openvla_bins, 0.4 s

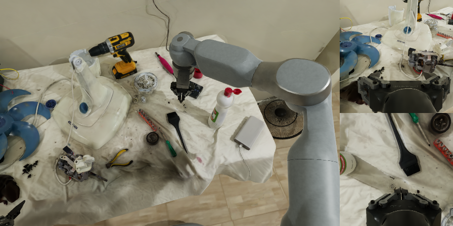R 48 -50 947, 0 50 86, -100 -9 5, 3. L -473 247 644, 13 -38 92, 99 15 -8, 102. Camera 846, 0 -51 -86

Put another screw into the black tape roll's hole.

114 145 119 128 130 152 1 128 128 128 128 128 128 255
